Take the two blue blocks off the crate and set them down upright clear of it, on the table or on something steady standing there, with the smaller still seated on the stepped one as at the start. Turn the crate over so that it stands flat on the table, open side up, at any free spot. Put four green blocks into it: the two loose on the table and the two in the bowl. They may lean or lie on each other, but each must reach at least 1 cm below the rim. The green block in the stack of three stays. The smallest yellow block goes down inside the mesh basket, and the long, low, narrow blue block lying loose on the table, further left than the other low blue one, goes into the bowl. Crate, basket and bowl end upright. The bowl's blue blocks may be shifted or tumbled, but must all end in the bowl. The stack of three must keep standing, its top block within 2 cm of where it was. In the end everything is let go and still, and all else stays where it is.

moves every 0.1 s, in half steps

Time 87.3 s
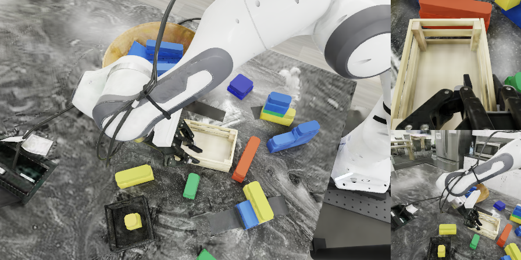C563 R508667311572568483476501403029e565570333

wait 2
R491480502
R483460504
R474416506
R466380507
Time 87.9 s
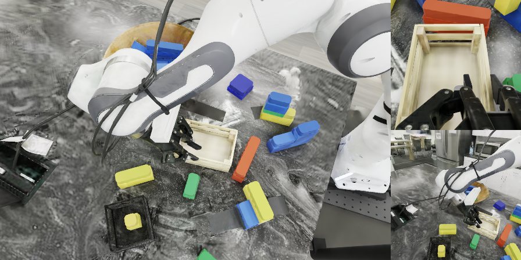C563 R506661312571568483476501403029e566569333

R465388545503504515508
R465412582506508530508
R471450629511510543517
R473480664512512554511
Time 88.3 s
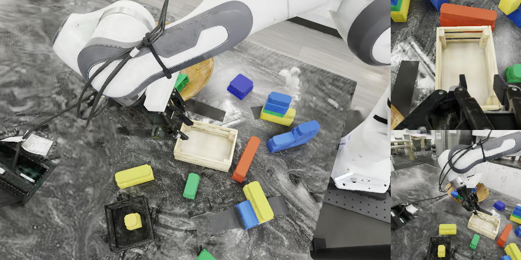C563 R501648322562577483473501404040e571564334

R480500680516512557520
R486506681519512560512
R489508676521510560522
R488506672526510559512
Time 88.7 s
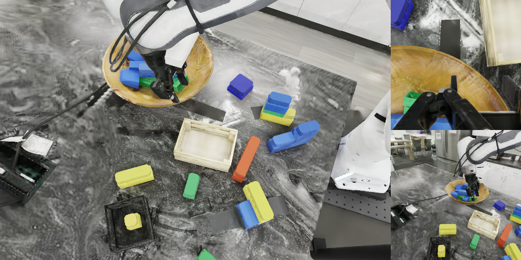C563 R495648355530594487463499407065e587552337

R490506654526508557521
R489508639525508553512
R493524597520504539512
R496538563514502528500
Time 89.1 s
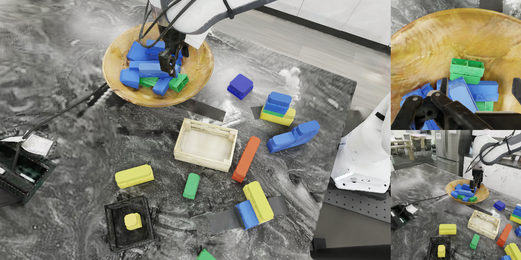C563 R493649376505600497457500410082e597547337

R495546523507498514500
R493548503505496507500
R491532496503496505500
R488518497503496503500
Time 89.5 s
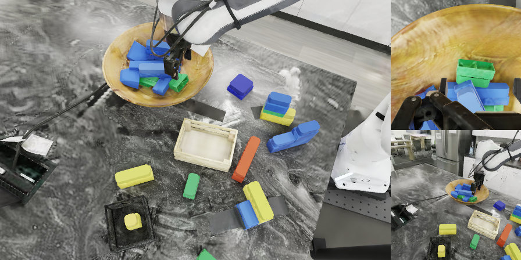C563 R494655378501600499457500410083e598546337

R486508499
R484504498
R484502498
R484502498
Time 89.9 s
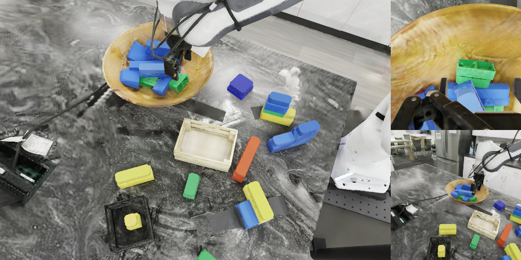C563 R494655378501600500457500410083e598546337

R486504499
R490504500
R492504500
R493506503
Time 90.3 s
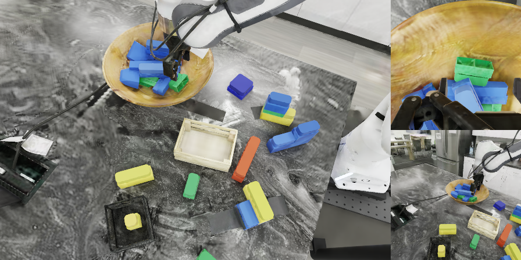C563 R493655377500600501458501409083e598546337

R495504503
R495504503
R495500503
R496498501
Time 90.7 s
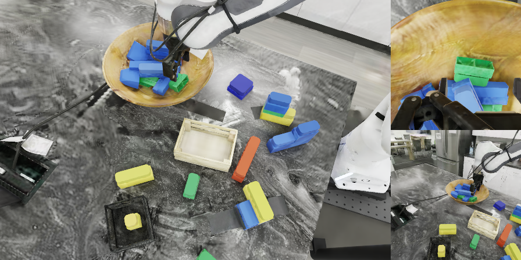C563 R493656378500600500458501409083e597546337

hold
hold
hold
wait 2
R500516502498510500500
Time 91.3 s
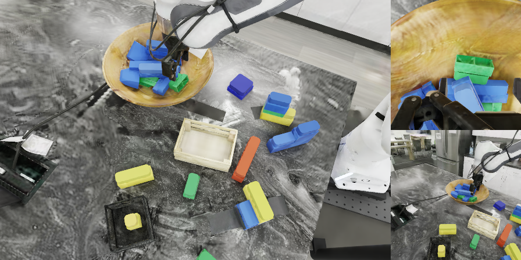C563 R492656378500600501458500409083e597547337

R497532503498520500500
R495552505498524500500
R492568506500524502500
R494574507500518502500
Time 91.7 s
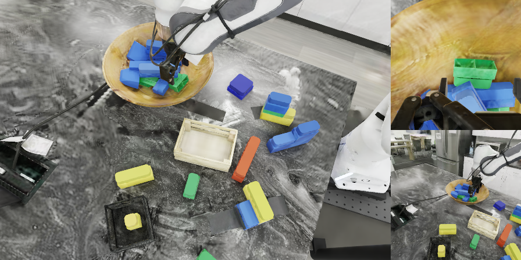C563 R491663378500600499450500414083e594549339

R499574506500512500500
R503560503502506500500
R503546503
R506526501502504502460
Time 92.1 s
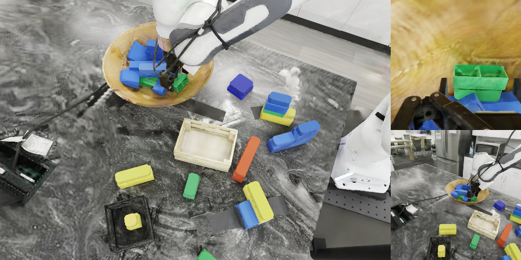C563 R491672378501600499448499415081e590551342

R506512501502504502460
R506502501504504501460
R506500499504504501460
R508500500502504500460
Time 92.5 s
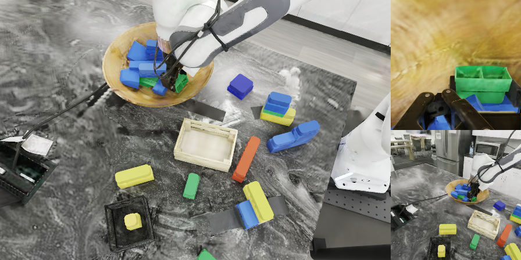C563 R491673378501600499447500415063e589552342

R508500500502502502460
R508500500502502502460
R508500500
R508500500
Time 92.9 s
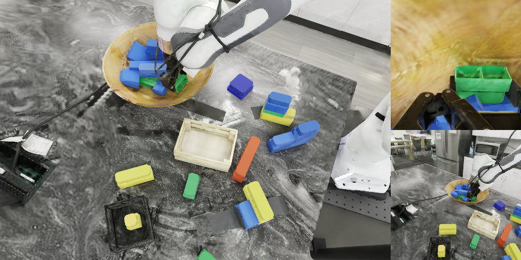C563 R491673379500600500447500415063e590551341

R508500500
R509500498
R509482498
R507464497
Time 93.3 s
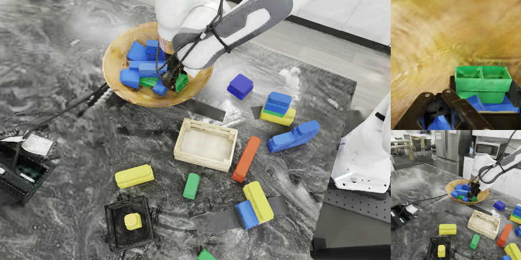C563 R491672379499600501446500416063e591551341

R505428497
R503394495
R502380492
R498380491
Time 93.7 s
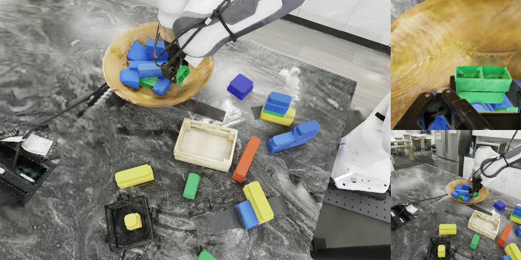C563 R492661380499600502445501416063e595548338

R496404491
R494430490495498497490
R492460490495496497490
R490478492495496497490
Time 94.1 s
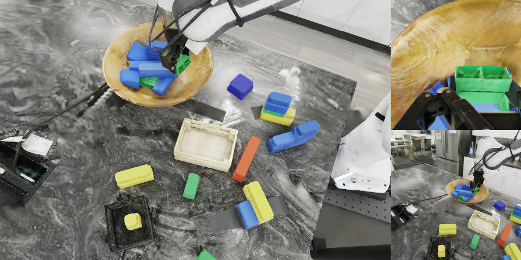C563 R493651380499600502445501417063e599545336

R490488492495496497490
R490488492495496497490
R490488492495496497490
R488488491495496497490
R487490493494496499490
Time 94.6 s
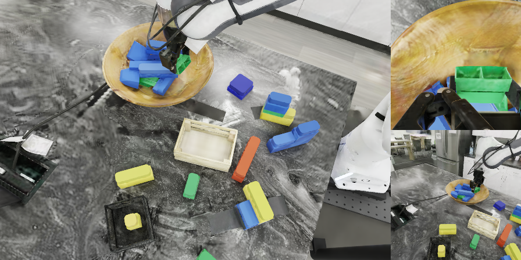C563 R493650379500600501445501417063e599545336

R489496495
R490502500
R494506501
R498506502
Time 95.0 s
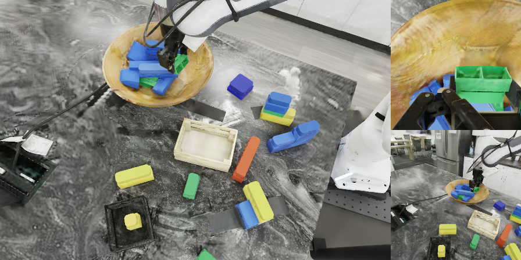C563 R491650378500600499446500416063e598546336

hold
hold
R502496502
R502496500
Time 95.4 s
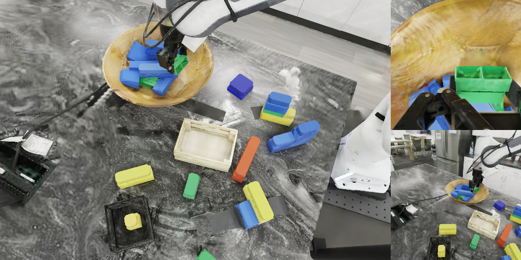C563 R491650378500600499446499416063e597546337

hold
hold
hold
hold
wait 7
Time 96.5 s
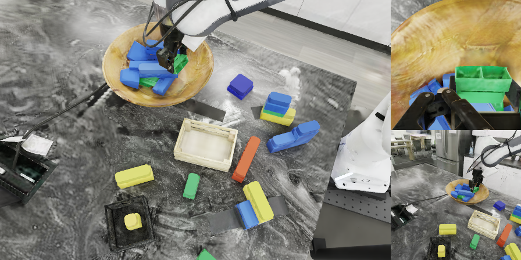C563 R491650378500600499446499416063e598546336

hold
R504502499
R504502499
hold
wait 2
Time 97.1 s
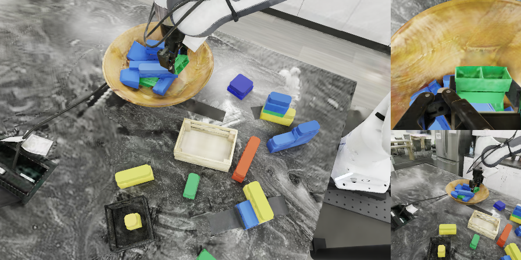C563 R492650378500600499446499416063e598546336

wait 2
R498480502
R498458502
R504432484500506500490
R505414468500514500490
R516440422500544498490
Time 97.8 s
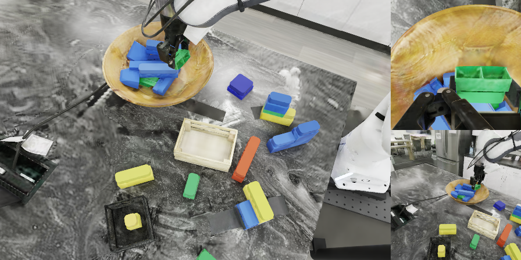C563 R493641376499600499443499418063e602544334

R525474381502570498490
R537510344502588498490
R547534328502596498490
R549540327504600501490
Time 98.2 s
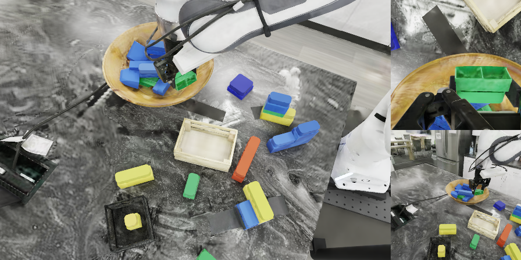C563 R497640356502600498418501443063e608541327

R548540332503602503490
R547540336505604505490
R547538338505604505490
R537546365505594505490
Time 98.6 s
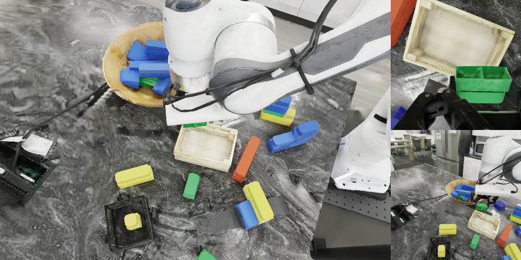C563 R505647326503600499400503496063e616539319

R529554390503582507490
R512578437503556507490
R500598471501532506490
R491600494499516504490
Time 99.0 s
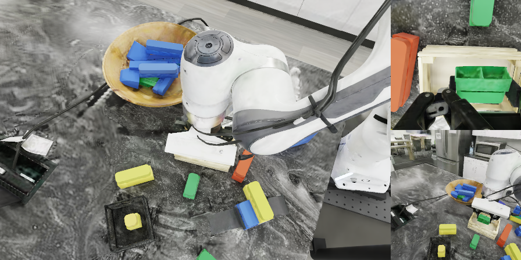C563 R510658315501600500403501522063e617539317

R483600504499510504490
R478582505502506502490
R476566505
R477542503
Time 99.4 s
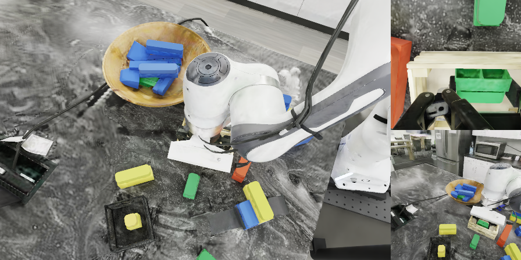C563 R511669316502600499403502525063e611540319

R475524501
R477512501501502504514
R477508501501502504508
R477506501501502504508
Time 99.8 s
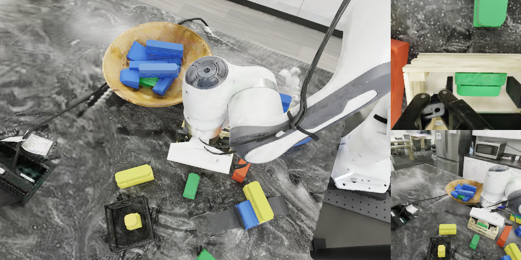C563 R510670316502600499403502525071e610541320

R479506501
R481508502
R485506501
R490504500
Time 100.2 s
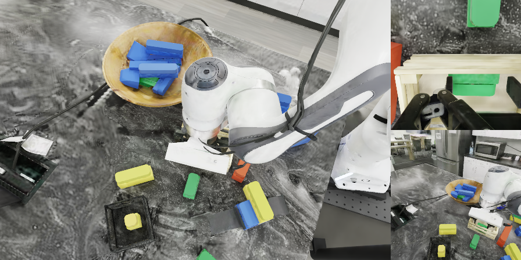C563 R508671316500600500403500526070e608541320

R492502498
hold
hold
hold
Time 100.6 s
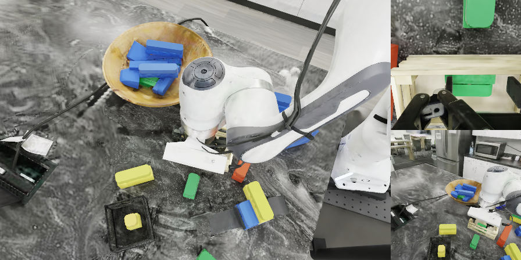C563 R507671316500600500403500526071e608541321

hold
hold
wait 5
R502480500
R502462500
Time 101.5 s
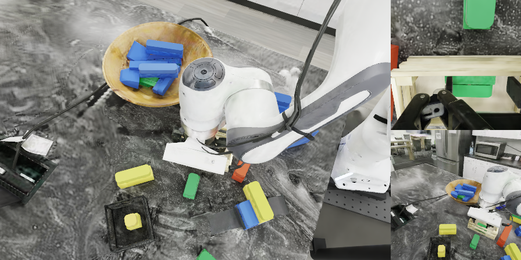C563 R507671316500600500403500526071e608541320

R502420500
R505380503
R494364525503484497500
R486364546505466495500
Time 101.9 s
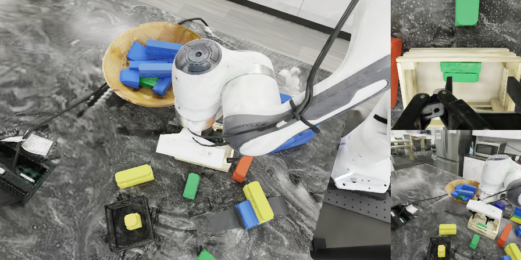C563 R505658318500600502403500523071e612540319

R463402584512436490495
R443440618517412487495
R425470641522398486492
R413490650524392485500
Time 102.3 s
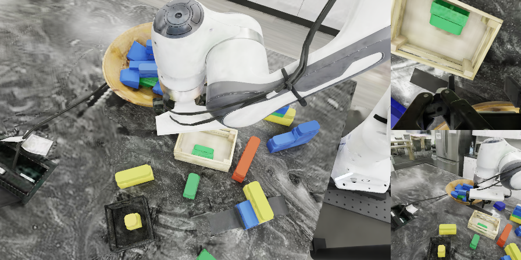C563 R496648334499599513402502482063e610541322

R406496651525390487493
R401494650526388492500
R395490648525386499493
R395486648526386504500
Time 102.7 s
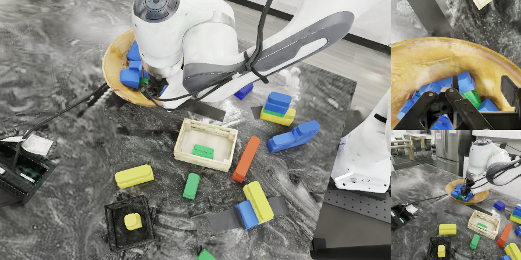C563 R482649357492596525426511434055e600544329

R408490633523392507494
R421494615523400509500
R446516574515430507500
R468534542509458504500
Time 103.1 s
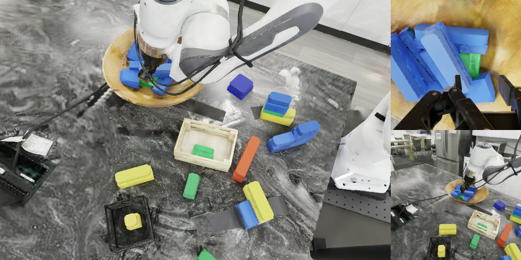C563 R471652374476593527460516410051e595547335

R482536514505478503500
R491530502503486503500
R496512501503490503500
R502496502503492503500
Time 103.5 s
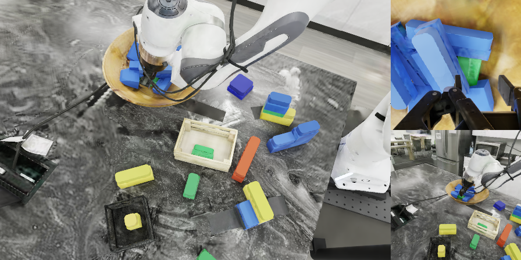C563 R470659374475593526465516408051e591549337

R503484505503494503500
R503480505
R503480505
R503480505
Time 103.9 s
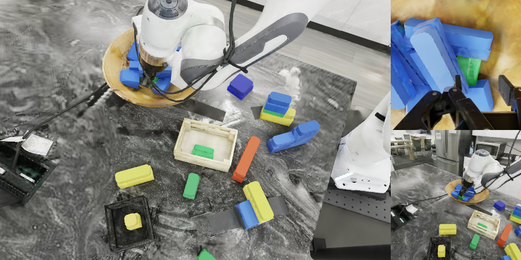C563 R469659374474593526466516407051e591550337

R505482505
R507484506
R510488502
R508494500
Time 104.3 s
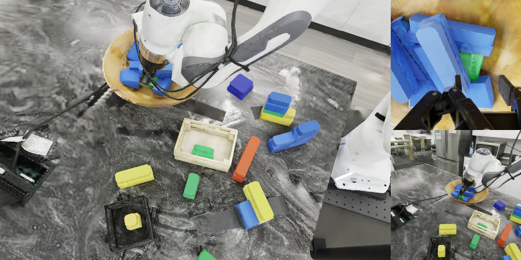C563 R469657375473592527467517407051e592549337

R506500499
R504502501
hold
hold
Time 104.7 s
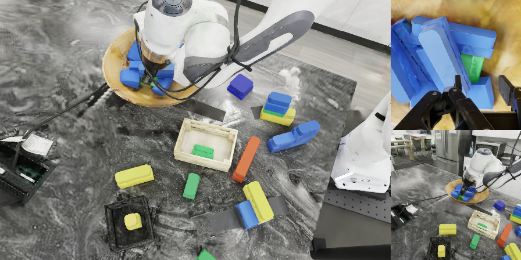C563 R470657375473592527467518407051e593548336

hold
hold
R497502497
R497502497
R497502497
R497502497
R497502497
R497502497
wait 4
R501498504490496498500
R505494507482490496500
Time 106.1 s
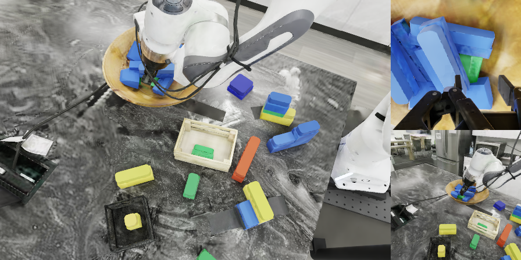C563 R470657374473593524468515406051e593548337

R511488517473482492500
R515482526468478489500
R526482541473466484500
R534486551482458480500
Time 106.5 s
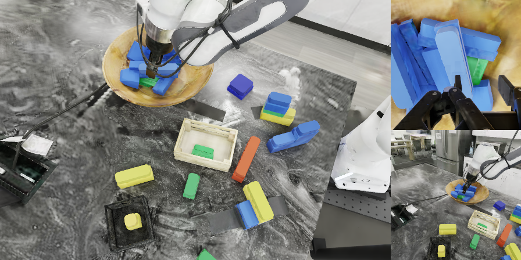C563 R473655378474596510477504403051e595548340

R533498546490456481500
R528508539494460482500
R513524517494472488500
R502534502494484490500
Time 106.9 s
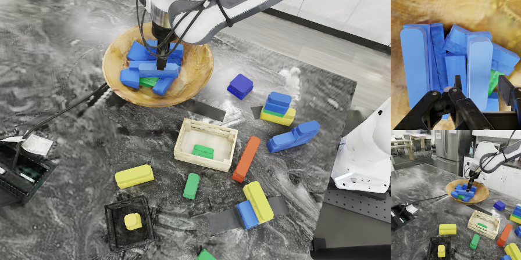C563 R478656386480598502498502400051e595550344

R494540492495492493500
R492542492495496495500
R491536496
R488532499
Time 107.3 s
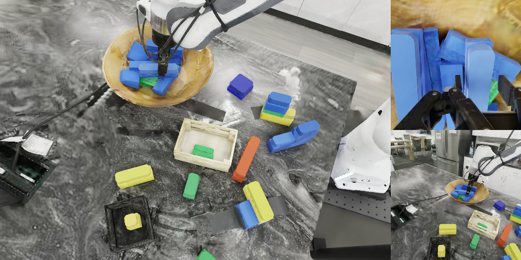C563 R478661385482598499499499400051e592552346

R487520501502498498460
R489510502502498498460
R491504504504498499460
R492500506504498499463
